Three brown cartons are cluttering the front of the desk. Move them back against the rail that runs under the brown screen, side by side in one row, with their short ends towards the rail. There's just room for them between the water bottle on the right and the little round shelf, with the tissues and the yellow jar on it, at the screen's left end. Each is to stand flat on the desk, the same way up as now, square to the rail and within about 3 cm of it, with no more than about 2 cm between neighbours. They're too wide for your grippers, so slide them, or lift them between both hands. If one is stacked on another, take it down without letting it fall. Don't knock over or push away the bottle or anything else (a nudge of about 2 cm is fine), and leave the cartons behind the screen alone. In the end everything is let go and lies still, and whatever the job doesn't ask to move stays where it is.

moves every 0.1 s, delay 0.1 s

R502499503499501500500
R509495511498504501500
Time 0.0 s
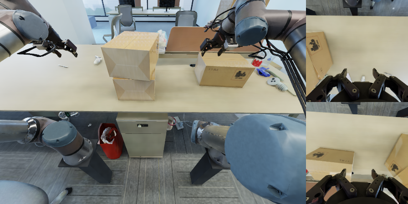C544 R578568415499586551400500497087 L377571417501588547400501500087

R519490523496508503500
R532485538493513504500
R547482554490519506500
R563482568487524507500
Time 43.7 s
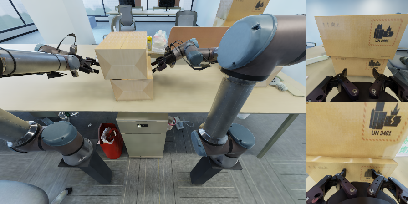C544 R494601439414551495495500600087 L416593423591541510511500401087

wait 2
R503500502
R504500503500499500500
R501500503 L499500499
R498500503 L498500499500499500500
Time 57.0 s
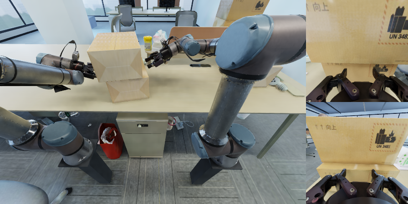C544 R485591433411542481479500598087 L421598418590538520522500402087

R500514500499500502500 L503502500
R499513500 L502502500
R499512500 L502501500
R499512500500500502500 L502501500
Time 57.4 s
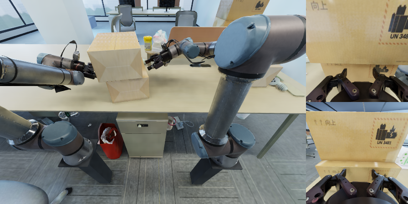C544 R485594433410540481479500598087 L422598418590538520522500402087

R500511500 L502501500
R500510501 L502501500
R500509501 L501501500
R500508501499500501500 L501502500
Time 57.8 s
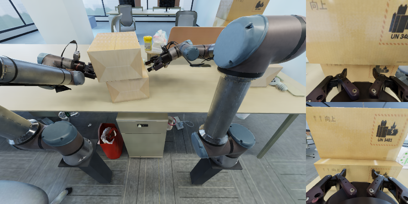C544 R485597433410539481479500598087 L423598419590538520522500402087

R500507500
R500507500 L501502500
R500506500
R499506500500500501500
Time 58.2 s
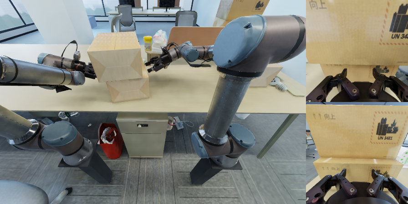C544 R485598433410539481479500598087 L423598419590538520522500402087

R499506500 L501501500
R499506500
R499506500 L502501500
R499505500 L502501500
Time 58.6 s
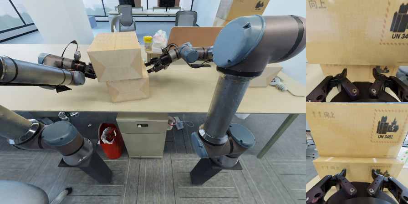C544 R485599433409538481480500598087 L423598419590538520522500402087

R499505500 L503501500
R498505500 L503501500
R498505500 L504501501
R497505499 L503501501
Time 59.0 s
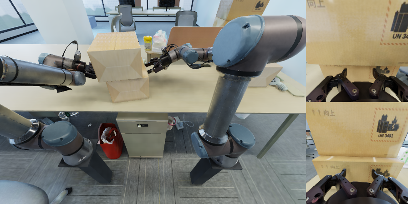C544 R485600434409538481480500598087 L424598419590538520522500402087

R497504499 L503501500
R498503499
R499502499
R499502499
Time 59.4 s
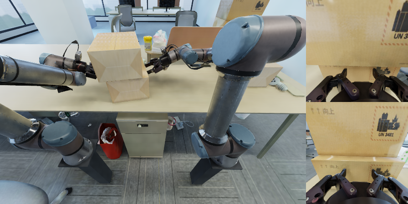C544 R484600433409538481480500598087 L424598419590538520522500402087

R499502499
R499502499
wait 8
L505499502
L511498503
L514497504
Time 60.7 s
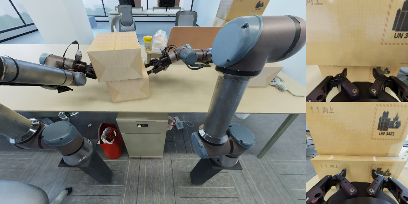C544 R484601433409538481479500598087 L425599419590538520522500402087

L512495504
L509493503
L505491502
L503490501
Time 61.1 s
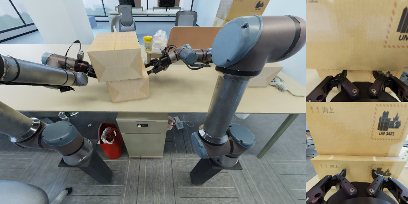C544 R484601433409538481479500598087 L428598420590538520522500402087

L502487501
L501485500
L501482500
L502479500
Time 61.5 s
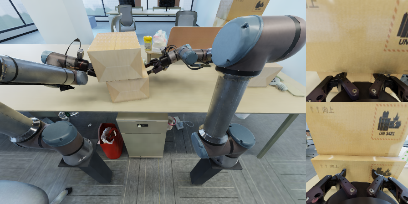C544 R484601433409538481479500598087 L428595420590538520522500402087

L502477500
L503476501
L504477501
L505479501
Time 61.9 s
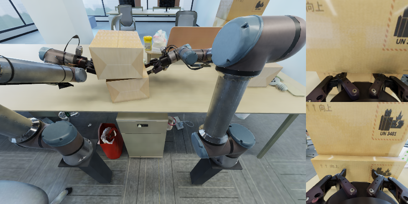C544 R484601433409538481479500598087 L428590420590538520522500402087

L509483502
L513488503
L517492503
L519494504
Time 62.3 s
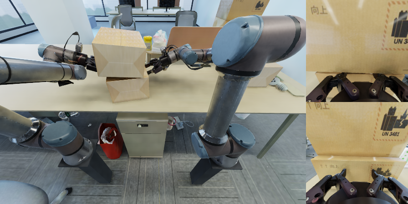C544 R484601433409538481479500598087 L430587420590538520522500402087

L521496504
L521497505
L522498505
L522498505
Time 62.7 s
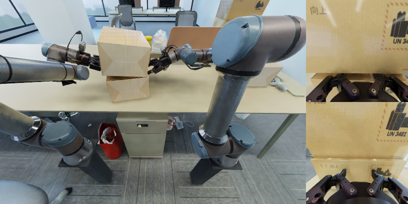C544 R484601433409538481479500598087 L435586421590538520522500402088

L522498505
L521498505
L517498504
L516498504
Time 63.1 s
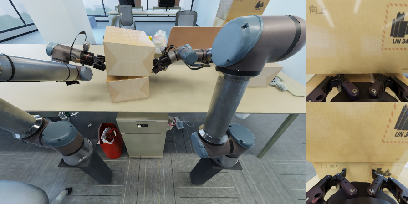C544 R484601433409538481479500598087 L440586422590538520522500402087

L515498503
L514498503
L513498503
L512498503
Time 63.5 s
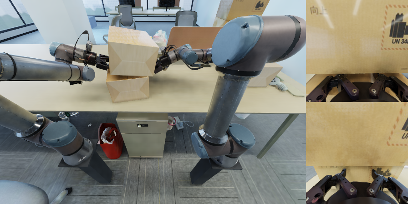C544 R484601433409538481479500598087 L443586423590538520522500402087

R500497500 L509498502
R500495500 L506499502
R500493500 L504499501
R500493500 L502499501
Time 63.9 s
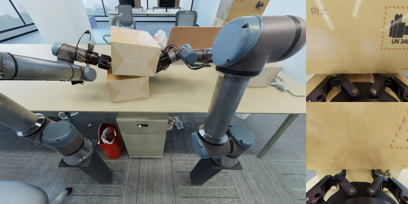C544 R484600433409538481479500598087 L445586423590538520522500402087

R500493500 L502498501
R500493500 L501498500
R500493500 L501498500
R500494500 L501498500
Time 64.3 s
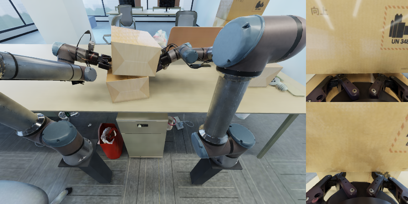C544 R484599433409538481479500598087 L445586423590538520522500402087

R500494500
R500494500
R500493500
R500493500 L500498500
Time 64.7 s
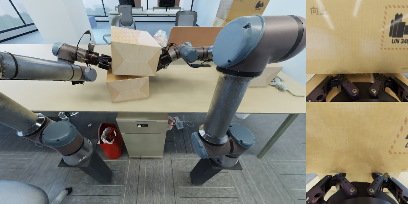C544 R484598433410538481479500598087 L446586423590538520522500402088

R500494500
R500494500
R499494500
R499494500
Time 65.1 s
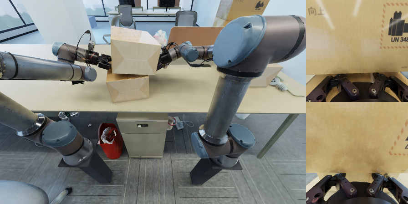C544 R484597433410538481479500598087 L446586424590538520522500402088

R499494500
R499494499 L499500500
R499494499
R499494499
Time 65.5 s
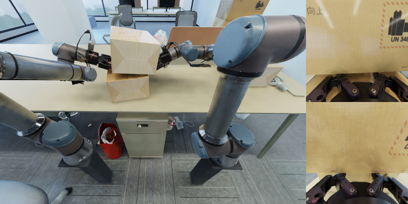C544 R484596433410538481479500598087 L445586423590538520522500402088

R499495499
R499496499
R499496499
R499497499
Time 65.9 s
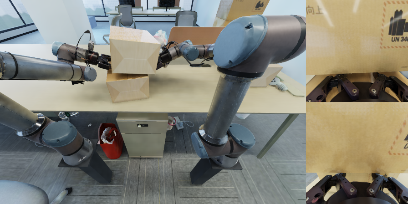C544 R484595433410538481480500598087 L445586423590538520522500402088

R499497500
R499498500
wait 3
R497499499 L497500499
R494499498 L494500498
R492499498 L492500498
R490500499500499501500 L490500497
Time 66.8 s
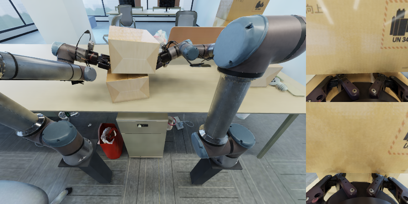C544 R483594433409538481479500598087 L445586424590538520522500402088

R490501500 L490500497
R490501501500498500500 L490500497500499500500
R489501502500497500500 L490500497500498500500
R489501502500497500500 L490501497500497500500
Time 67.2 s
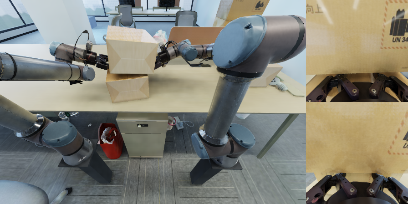C544 R481594433409538480478500598088 L442586423590538521522500403088

R488501502500496500500 L490501497500497500500
R488502502500496500500 L489501497500496500500
R488502502500496500500 L489500497500496500500
R488502502499496500500 L489500497500496500500
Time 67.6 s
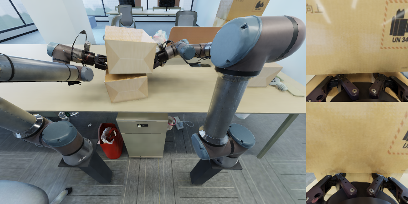C544 R478594434410537477476500597088 L440586422590538523525500403088

R488502502499496499500 L489500497500496500500
R488502502499496499500 L489501497500496500500
R488502502500496499500 L489501497500496500500
R488502502500496499500 L489501497500497501500
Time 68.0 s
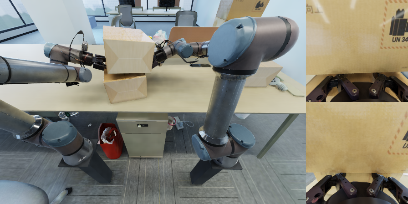C544 R475594434411538474472500596088 L437586422589538526528500404088

R487502502500496500500 L488501497500496501500
R486502502500496500500 L487500497500496501500
R485501502500496500500 L486501497500496501500
R484501502500496500500 L485501496500496500500
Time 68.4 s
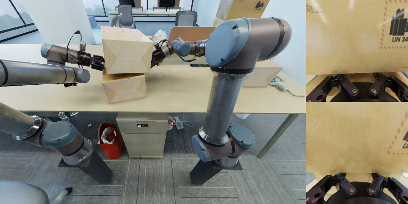C544 R472594435412538472469500595088 L434586421588539529531500405087

R483501502500496499500 L484501496500496500500
R482502502500495499500 L484501495500495500500
R481502502500495499500 L483501495499495500500
R480502502500494499500 L482501494499495501500
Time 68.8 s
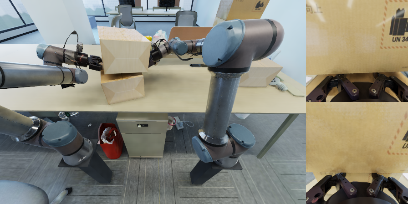C544 R468594436413538469466500594088 L431586420586539532535500406087

R478502500500494499500 L482501492499494501500
R478502499500494500500 L481501491499494501500
R477502498500493500500 L480501489500494501500
R476502497500493500500 L480501488500493500500
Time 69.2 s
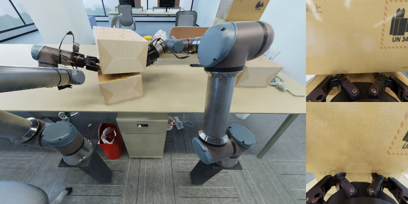C544 R463594436415539465462500592088 L426586419585539536539500408088

R480502497500494500500 L484502491500495500500
R480502497500494499500 L484502490500494500500
R480502496500494499500 L484501490500494500500
R482502496500495499500 L485501490500495501500
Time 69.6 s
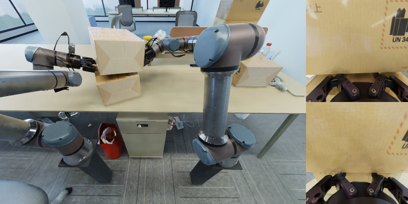C544 R458594436417539460457500590088 L422586416583539540544500410088

R480502496500495499500 L484501489500495501500
R479502495500494499500 L483501488499495501500
R479502495500494499500 L484501489499495501500
R478502495500494500500 L483501488499494500500
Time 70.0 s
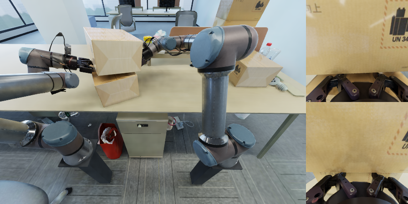C544 R454594435419539457453500588088 L418586414580540544548500412088

R477502494500494500500 L483502487499494500500
R476502494500493500500 L482502486499493500500
R481502495500495500500 L486502489500495500500
R481502494500494499500 L486502488500495501500
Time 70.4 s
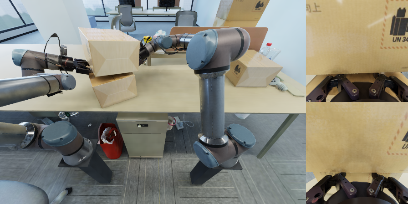C544 R449594434421539453449500586088 L414586411578540548552500415088

R481502493500494499500 L485501488500494501500
R479502493500494499500 L484501487499494501500
R482502493500495499500 L486501488499495500500
R482502493500495499500 L486501488499495500500
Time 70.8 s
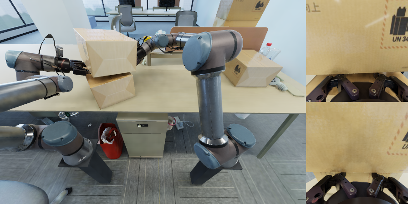C544 R444594432423540449445500583088 L411586408576541551556500417088

R483502493500495500500 L487502488499495500500
R483502493500495500500 L488502488500495500500
R483502494500495500500 L488502489500495500500
R486502494500495500500 L490502490500496500500
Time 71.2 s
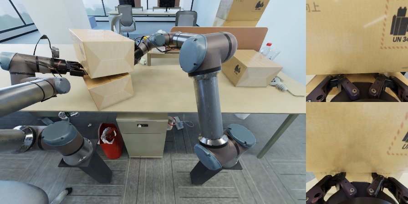C544 R440594431425540447442500581088 L408586406573541554559500419088

R487502495500496499500 L490501491500496501500
R488502495500496499500 L491501491499497501500
R488502495500496499500 L492501492499497501500
R489502495500496499500 L492502492499497500500
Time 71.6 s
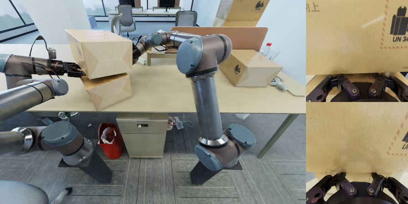C544 R437594430427540445439500580088 L406586404572541556561500421088

R490502495500497500500 L493502493
R491502495 L494502493500497500500
R492502495500497500500 L495501494
R492502496 L495501494
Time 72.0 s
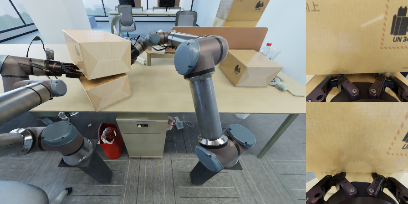C544 R435594429429540443437500578088 L404586402570542558563500423088

R493502496 L495501495500498500500
R494502497 L496501496
R495502497 L497501496
R496502497500498499500 L497501496
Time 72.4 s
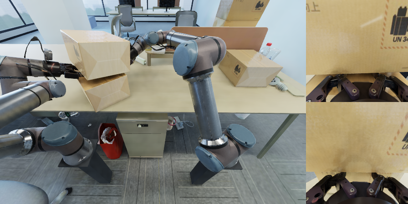C544 R433594429429540442436500577088 L403586401569542559565500424088

R496502497 L498502496499499500500
R496502497 L498502496
R496502497 L498502497
R495502497 L497502497500498500500
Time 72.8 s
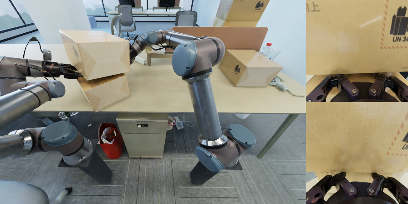C544 R433594428430541441435500576088 L402586400569542559565500424088

R495502497500498500500 L497501497
R495502497 L497501497
R496502497 L498501497
R496502497 L498501497
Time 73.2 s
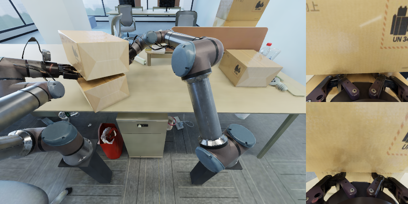C544 R432594428431541440435500576088 L402586399568542560566500425088

R496502497 L498501497
R496502497 L497501497499499500500
R497502497 L498501497
R497502498 L499501498
